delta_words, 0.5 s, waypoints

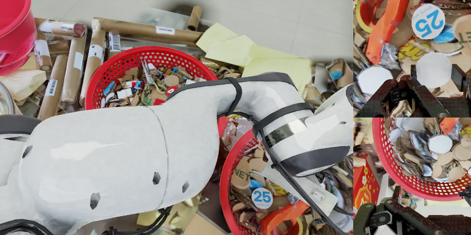R 412 470 60, 16 86 48, -94 -2 35, 88. L 272 625 178, 0 100 -1, -82 0 57, 52. Camera 876, 0 87 49, 100 0 0

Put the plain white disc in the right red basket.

L right 12 down 10 near 6 tipaway 0 close 10
